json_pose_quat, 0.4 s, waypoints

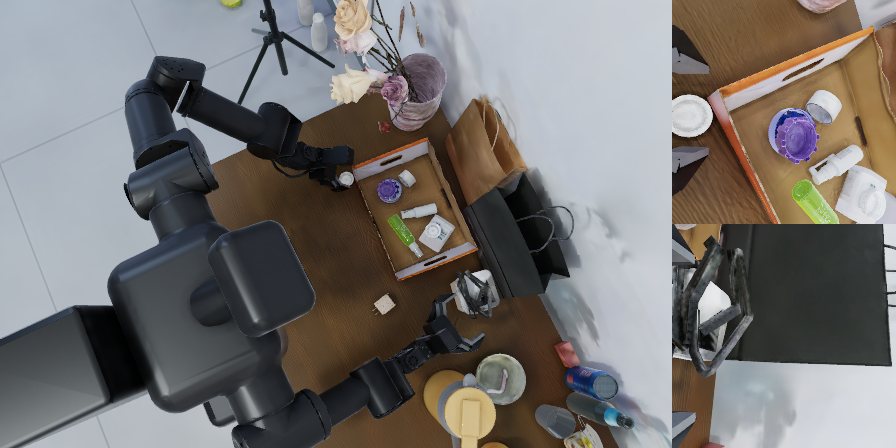R 456 -232 163, 95 14 -26, 14 -99 0, 107. L 343 235 43, 53 -30 -79, -50 -86 -1, 64. Camera 183 -98 1488, 5 15 -99, 90 -43 -2
{"right": {"position": [0.456, -0.232, 0.163], "rotation": [0.044, -0.793, -0.057, -0.605], "gripper": 0.107}, "left": {"position": [0.343, 0.235, 0.043], "rotation": [0.082, 0.913, -0.247, 0.314], "gripper": 0.064}}

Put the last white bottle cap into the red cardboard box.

{"right": {"gripper": 0.106}, "left": {"position": [0.344, 0.235, 0.025], "rotation": [0.081, 0.914, -0.245, 0.313], "gripper": 0.065}}
